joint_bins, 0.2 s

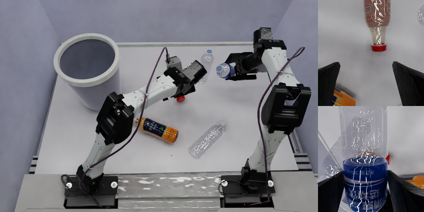R joints -6 113 103 -60 -18 77, 449 -265 169, 33 26 -91, -92 -12 -37, 65. L joints -51 126 113 -55 -35 -62, 372 -32 135, 64 12 -76, 28 -96 9, 86. Camera -168 46 964, 49 -1 -87, -1 -100 0

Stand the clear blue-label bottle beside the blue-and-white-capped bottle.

118 142 138 131 109 145 148 122 143 140 125 116 122 255
